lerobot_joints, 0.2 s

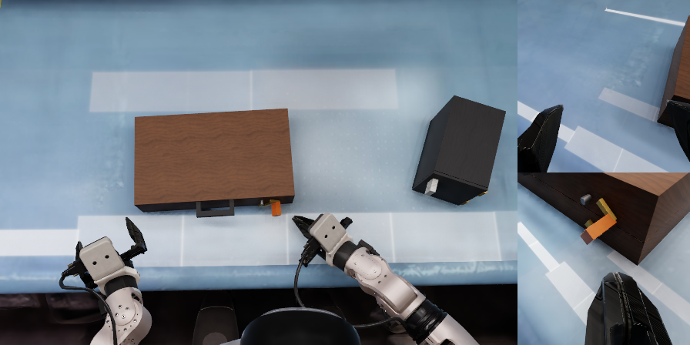R joints -10 -45 39 -17 34 14 4, 256 -41 27, 61 66 -44, 74 -68 -1, 0. L joints 36 55 5 -44 -65 5 52, 220 296 96, 78 41 -47, 46 -89 1, 83. Camera 98 33 940, 27 0 -96, 0 -100 0
{"right_j1.pos": -10.0, "right_j2.pos": -44.8, "right_j3.pos": 39.3, "right_j4.pos": -17.3, "right_j5.pos": 33.8, "right_j6.pos": 14.5, "right_j7.pos": 4.5, "right_grip.pos": 0, "left_j1.pos": 35.7, "left_j2.pos": 55.1, "left_j3.pos": 4.9, "left_j4.pos": -44.2, "left_j5.pos": -64.8, "left_j6.pos": 5.2, "left_j7.pos": 51.6, "left_grip.pos": 99}

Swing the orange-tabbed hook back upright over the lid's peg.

{"right_j1.pos": -10.7, "right_j2.pos": -44.1, "right_j3.pos": 39.8, "right_j4.pos": -17.9, "right_j5.pos": 33.3, "right_j6.pos": 14.6, "right_j7.pos": 4.3, "right_grip.pos": 0, "left_j1.pos": 35.7, "left_j2.pos": 55.2, "left_j3.pos": 4.9, "left_j4.pos": -44.2, "left_j5.pos": -64.8, "left_j6.pos": 5.1, "left_j7.pos": 51.6, "left_grip.pos": 100}
